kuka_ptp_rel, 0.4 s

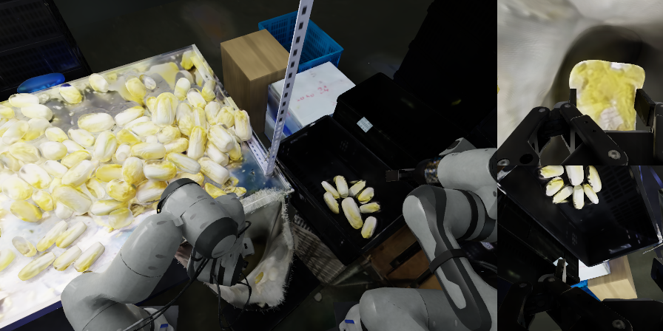R joints -3 -64 -8 -162 -4 127 -7, 349 -424 389, 49 0 -87, -1 100 0, 87. L joints -46 53 -9 -138 -40 194 18, 270 91 -190, 4 2 -100, 48 88 4, 62. Camera -85 31 1121, 55 -1 -84, -2 -100 0

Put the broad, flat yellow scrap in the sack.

L: PTP_REL {A1 -10.45, A2 16.67, A3 9.30, A4 17.89, A5 0.41, A6 -9.37, A7 -3.51}
L: GRIP(21.4)
